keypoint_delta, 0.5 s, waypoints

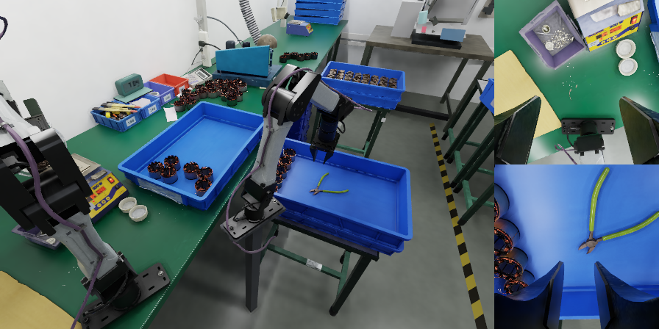R 281 613 744, 11 96 25, 89 2 -46, 33. L -496 350 438, -28 88 38, 78 -2 62, 87. Camera 815, 0 65 76, 100 0 0

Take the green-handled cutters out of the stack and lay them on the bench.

R521603495499501501504501493
